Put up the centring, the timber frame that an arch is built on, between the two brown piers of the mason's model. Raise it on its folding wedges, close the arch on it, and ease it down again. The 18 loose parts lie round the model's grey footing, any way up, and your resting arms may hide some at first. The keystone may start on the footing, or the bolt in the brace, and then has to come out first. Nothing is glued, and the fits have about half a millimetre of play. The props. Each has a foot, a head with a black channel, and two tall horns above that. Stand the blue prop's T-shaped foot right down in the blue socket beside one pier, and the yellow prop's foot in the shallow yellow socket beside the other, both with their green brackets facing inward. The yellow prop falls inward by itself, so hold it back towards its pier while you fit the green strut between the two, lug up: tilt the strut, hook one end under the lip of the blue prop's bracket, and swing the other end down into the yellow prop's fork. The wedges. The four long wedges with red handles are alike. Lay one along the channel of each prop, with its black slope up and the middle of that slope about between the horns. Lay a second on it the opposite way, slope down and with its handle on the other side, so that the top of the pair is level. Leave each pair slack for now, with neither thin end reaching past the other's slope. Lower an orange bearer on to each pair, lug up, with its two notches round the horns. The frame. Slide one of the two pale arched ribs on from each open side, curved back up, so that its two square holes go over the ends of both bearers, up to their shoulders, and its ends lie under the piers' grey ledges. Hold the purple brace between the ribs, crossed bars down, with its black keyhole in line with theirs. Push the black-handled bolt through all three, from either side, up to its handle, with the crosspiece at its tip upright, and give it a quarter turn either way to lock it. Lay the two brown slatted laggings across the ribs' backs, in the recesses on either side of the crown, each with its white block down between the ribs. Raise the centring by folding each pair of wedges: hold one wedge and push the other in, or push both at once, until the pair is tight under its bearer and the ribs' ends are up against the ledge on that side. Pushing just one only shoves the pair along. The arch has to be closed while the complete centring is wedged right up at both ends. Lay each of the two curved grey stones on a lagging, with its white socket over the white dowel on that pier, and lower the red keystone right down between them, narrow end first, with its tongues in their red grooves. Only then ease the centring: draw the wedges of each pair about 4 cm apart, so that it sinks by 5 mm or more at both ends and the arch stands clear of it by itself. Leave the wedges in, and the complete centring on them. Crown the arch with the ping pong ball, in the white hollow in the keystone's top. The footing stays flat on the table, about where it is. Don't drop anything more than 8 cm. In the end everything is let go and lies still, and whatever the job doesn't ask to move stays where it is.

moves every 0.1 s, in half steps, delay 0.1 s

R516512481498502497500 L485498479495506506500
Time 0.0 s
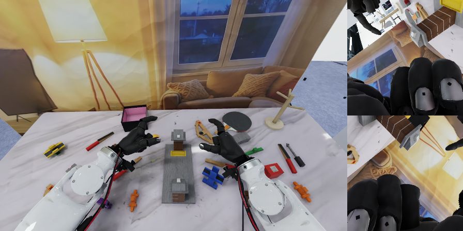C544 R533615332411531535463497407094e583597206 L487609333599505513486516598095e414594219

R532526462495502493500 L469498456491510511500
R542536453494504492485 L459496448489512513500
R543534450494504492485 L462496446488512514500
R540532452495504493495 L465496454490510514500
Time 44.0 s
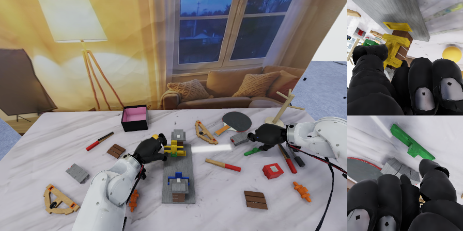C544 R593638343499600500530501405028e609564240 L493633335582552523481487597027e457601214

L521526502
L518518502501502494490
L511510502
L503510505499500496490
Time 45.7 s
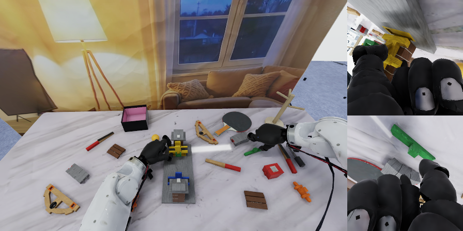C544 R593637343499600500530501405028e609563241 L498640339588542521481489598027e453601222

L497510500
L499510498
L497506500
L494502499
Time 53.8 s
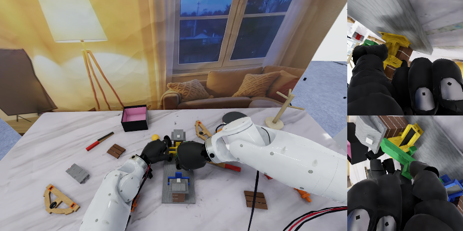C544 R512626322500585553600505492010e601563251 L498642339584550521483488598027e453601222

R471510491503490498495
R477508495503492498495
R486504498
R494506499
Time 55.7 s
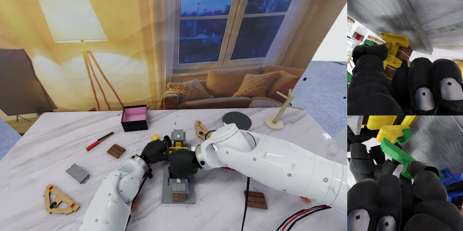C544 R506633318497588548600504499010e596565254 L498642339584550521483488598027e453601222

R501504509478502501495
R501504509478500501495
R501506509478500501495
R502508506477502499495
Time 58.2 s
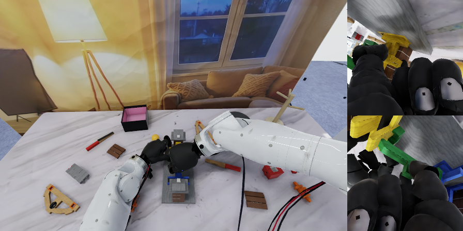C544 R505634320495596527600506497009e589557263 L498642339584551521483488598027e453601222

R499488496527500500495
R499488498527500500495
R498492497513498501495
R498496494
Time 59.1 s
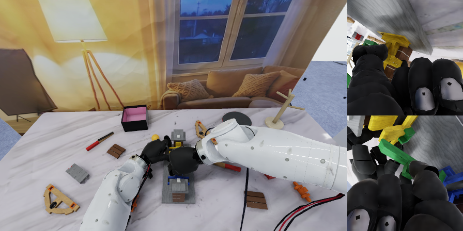C544 R505632320495589545600506499009e595557259 L498642339584551521483488598027e453601222

R500500497508502501495
R502500499508502501495
R500504497496500501495
R499506496481500501495
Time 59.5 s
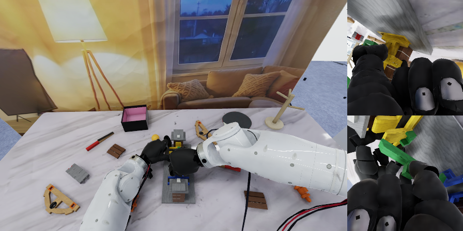C544 R506632319495587549600507498009e597557258 L498642339584551521483488598027e453601222

R500506503478502501495
R501506509478502501495
R500506507478500501495
R503506508480502499495
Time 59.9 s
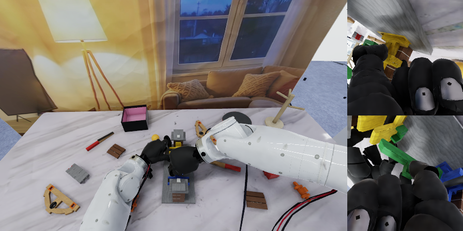C544 R506634319494594534600507497009e593557261 L498642339584551521483488598027e453601222

R503508508478502501495
R503508508478500501495
R501510509477500499495
R501510509477502499495
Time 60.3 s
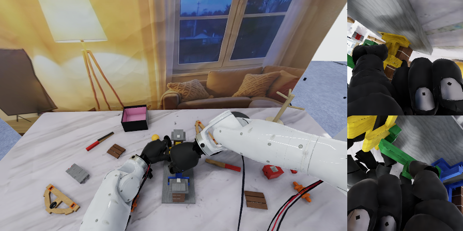C544 R506635319493598518600508496009e587557265 L498642339584551521483488598027e453601222

R501510509477502499495
R503512508478502501495
R503514508478500501495
R503518508477500499495e429494524
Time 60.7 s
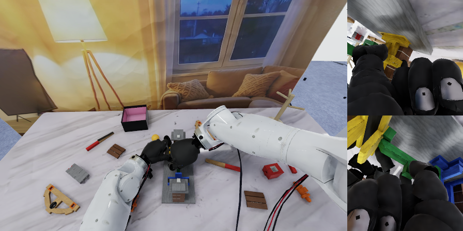C544 R505636320492600501600508495009e578557269 L498642339584551521483488598027e453601222

R502514506488502496495e454492515
R505510504
R503504500
R503504500
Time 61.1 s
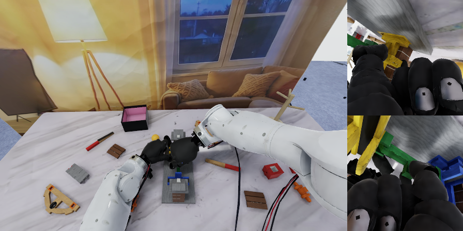C544 R505638321493600493600507494009e570557271 L498642339584551521483488598027e453601222

R503504500
R503504500
R503504500
R503504500
R503504500500500500514
R503504500500500500505
R503504500
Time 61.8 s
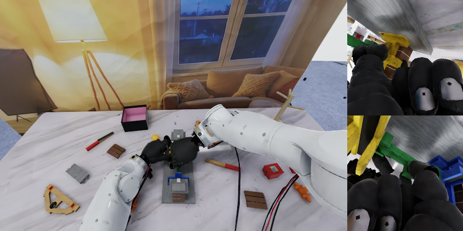C544 R506638321493600494600507494012e570557271 L498642339584551521483488598027e453601222

hold
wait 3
R500500500500500500511
R500500500500500500511
R500500500500500500505
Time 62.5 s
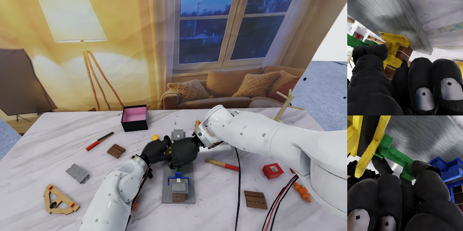C544 R506638321493600494600507494015e570557271 L498642339584551521483488598027e453601222

hold
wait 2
R500490500
R501482502
R501472504
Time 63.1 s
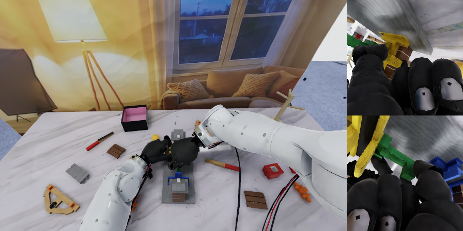C544 R506638321493600494600506494018e571556271 L498642339584551521483488598027e453601222

R501468504
R502458503
R502452503e520458508
R500466503e510466507
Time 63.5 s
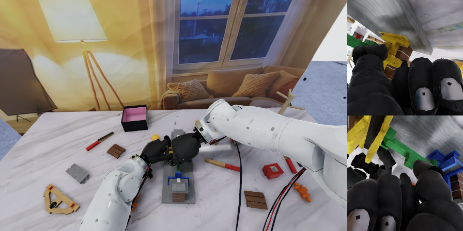C544 R506630321491599493599508493018e574553272 L498642339584551521483488598027e453601222

R506492501
R502500499
hold
hold
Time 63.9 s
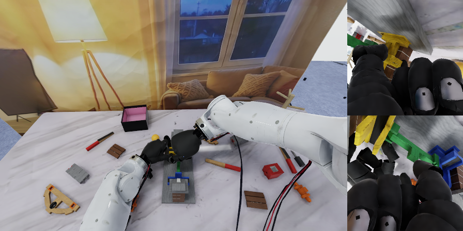C544 R507629321493600494600507494018e575549272 L498642339584551521483488598027e453601222

L500500500499500498514
hold
hold
L500502500500500500492
L500502500500500500490
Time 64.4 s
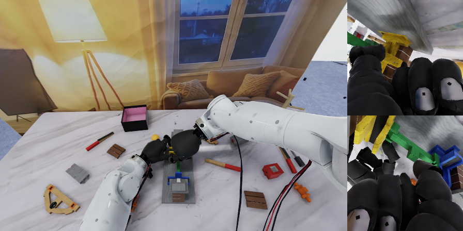C544 R506628321493600494600507494018e575549272 L498642339584550521483488598033e453601222

hold
hold
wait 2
L499500498500500500511
L499500498500500500511
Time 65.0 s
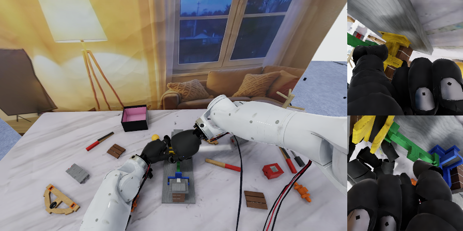C544 R506628321493600494600507494018e575549272 L498642339584550521483488598030e453601222

hold
hold
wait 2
L493498497
L485494493
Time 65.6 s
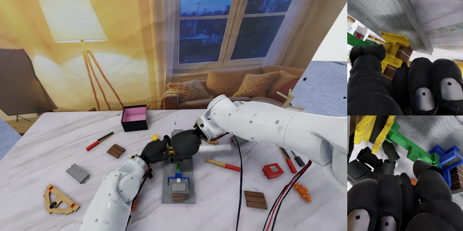C544 R506628321493600494600507494018e575549272 L498642339584550521483488598034e453601221

L477490492
L476490490
L483494493
L485496493
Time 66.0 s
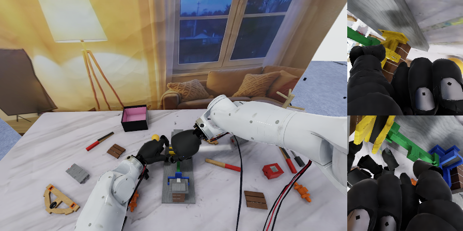C544 R506628321493600494600507494018e575549272 L494640338584550521483488598034e452601219

L485494493
L484494494
L484494494
L485496493
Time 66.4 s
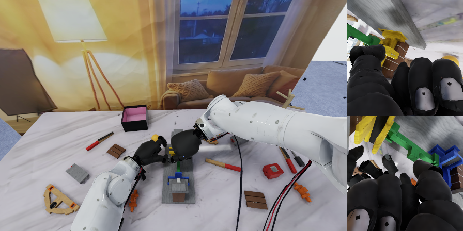C544 R506628321493600494600507494018e575549272 L492639336584550521483488598034e451602217

L487496495
L490498497
L494498499
hold
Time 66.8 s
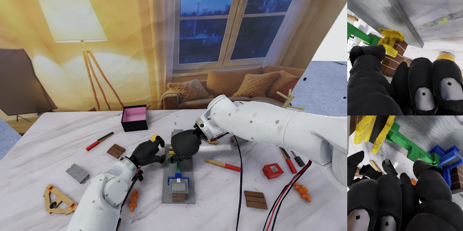C544 R506628321493600494600507494018e576549272 L490638335584550521483488598034e451602216

hold
hold
R522490499497512507500 L471500504498494504500
R544480496495524513500 L441502507495488506500
R551480496496526515500 L426500510493486507500
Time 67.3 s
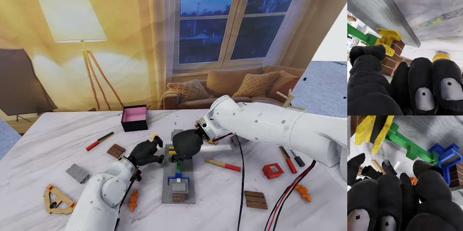C544 R509627321489599493599510488018e579549271 L486638336583552522481489598034e450602216

R539482492496522515500 L426500510493486510500
R531484492495518513500e547486476 L426498510494486509500
R535486495496518512500e544482479 L428500509493484507500
R538488495497518510500 L426502510491484509500
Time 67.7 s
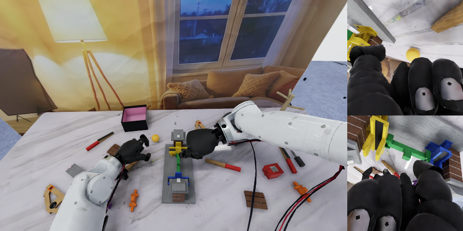C544 R517623321477597492594520471018e593548264 L471638338577558527471493596034e447602215

R538486495495520511500 L428500509494486509500
R521492495497512507500 L454496508497490507500
R521492495497512507500 L454496508496490505500
R524486495498516511500 L440500508493488507500
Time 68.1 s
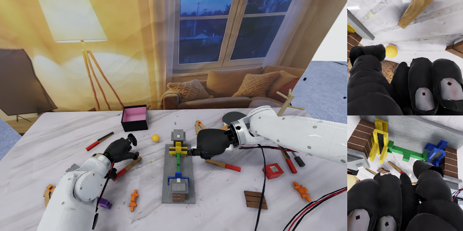C544 R524620320471595493588524460018e600547259 L459639339571563531463496593034e445602215

R537486496496520512500 L425498512493486510500
R522492497497512507500e520488483 L453496509497490507500
R522492497497512507500e518488484 L453496509496490505496
R528486495497516510500 L440500508493488507500e474498509
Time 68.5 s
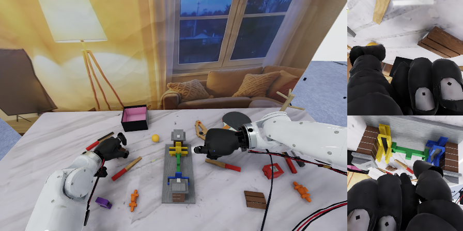C544 R529618319463593495581529450018e606546254 L448639340565568534456498590034e443602216

R538486495497520510500 L426496513494484509500e471496511
R521492495497512507500 L455498510497492507500
R519490496497512507500 L457498508496492505500
R528486498496516512500 L438502510493488507500
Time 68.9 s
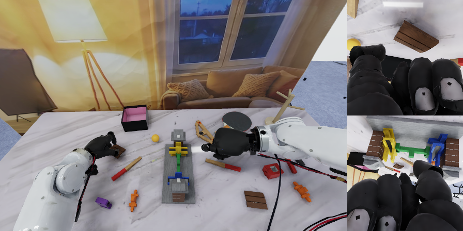C544 R534615319457590497573533440018e611545249 L437639342559572536449499586033e439602217

R538488495496520512500 L425500512493484510500
R522494497497512507500 L453498506495490506500
R521492495497512507500 L456498507496492505500
R527484496497516510500 L438500510493488507500
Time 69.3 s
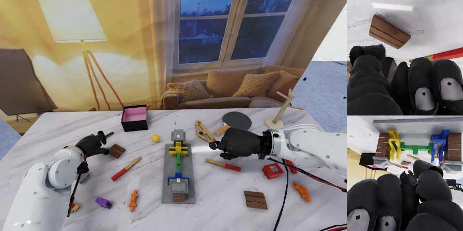C544 R540613318451587500564536432018e615544243 L425639343553577537442500582033e436601220

R538486495495520511500 L423500513493484510500
R520492498497512507500 L453498509496490505500
R521492495497512507500 L456500507496490505500
R525486497498516511500 L443502509493488507500
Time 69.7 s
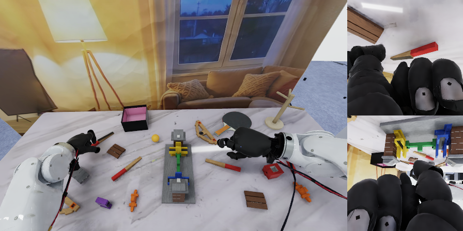C544 R546610318445583504552538424018e619543237 L413639345545581538435501576033e432600224

R532490497497516510500 L438500510493488507500
R519494496497510507500 L459498507496492505500
R515492497499510506500 L467500506498494504500
R515492497499510506500 L467502506498494504500
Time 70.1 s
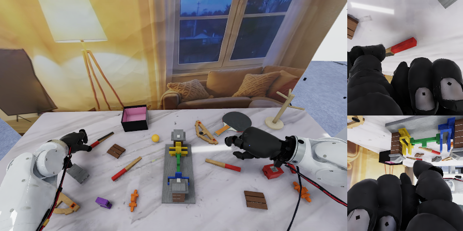C544 R550608317441580508543539419018e621542233 L404639346539584538431500572033e430598226

R516494498498508504500 L467500506498492504500
R512496499498506504500 L476500505497494502500
R509496499500506503500 L481500504497496502500
R504498499 L485498503
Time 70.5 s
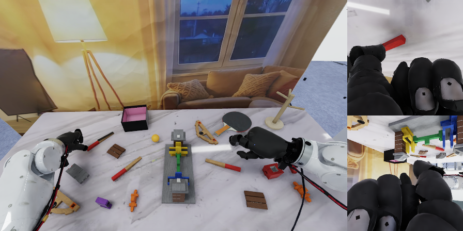C544 R553607317439579510537540416018e622542231 L399640347536585538428500569033e429598228

L491504504
L495510506498498501500
L493512507
L494512509500498503500
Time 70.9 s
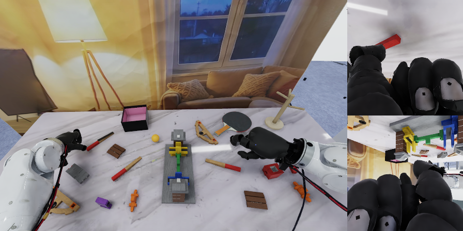C544 R554606317439578511536540416018e622542230 L397641348535586537427501568033e428597230

L496508505
hold
hold
hold
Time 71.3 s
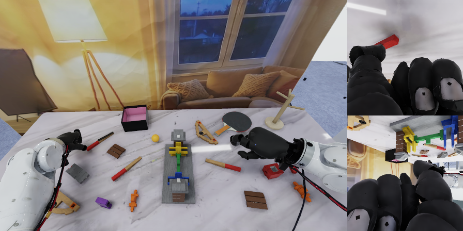C544 R554606317439578511536540416018e622542230 L396642349534586537426500568033e428597231

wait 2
L505516507
L508530511500498500500
L510526507
L510520507
L509520509
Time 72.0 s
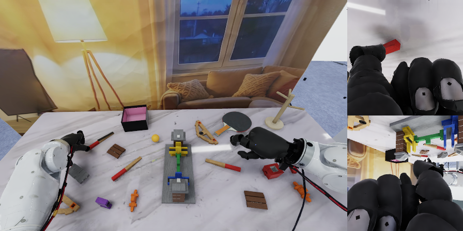C544 R554606317439578511536540416018e622542230 L397646350533586538426500567033e429596232

L509518506
L508514504
L506512505
L506514505
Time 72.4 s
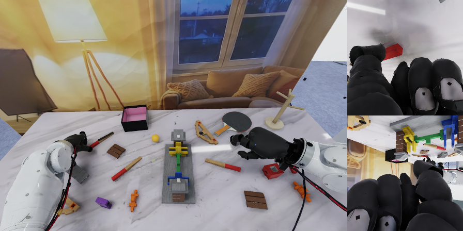C544 R554606317439578511536540416018e622542230 L398649351533586538426499567033e429596234

L506512505
L506512505
L505508504499500498483
L503506500499500498483
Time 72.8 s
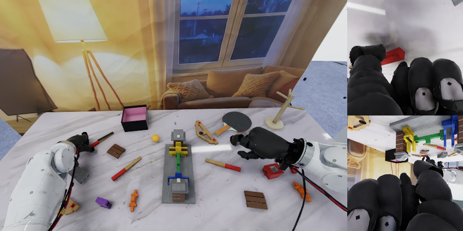C544 R554606317439578511536540416018e622542230 L399652352533586538426500567027e429595235

L503502500502500499489
L503502500502500499495
L502504499500500500491
L502502499499500498491
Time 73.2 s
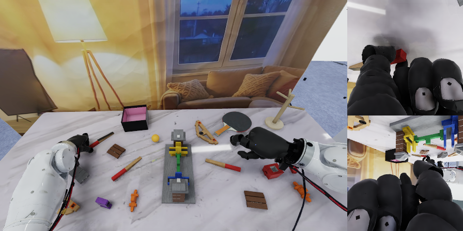C544 R554606317439578511536540416018e622542230 L399652353533586538425499567012e429595236

L502502499499500498492
hold
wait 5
L507476493
L512450486500502500492
